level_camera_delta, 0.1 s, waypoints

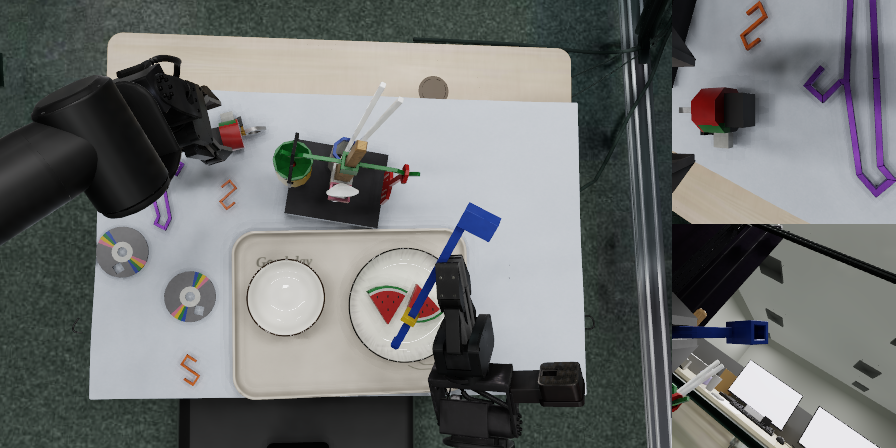R 179 597 -19, -27 -35 90, 47 77 44, 10. L -112 784 184, 33 94 9, -24 -1 97, 64. Camera 867, 8 100 6, 100 -8 0

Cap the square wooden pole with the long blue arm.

R474472507508484526490 L500500500500500500499
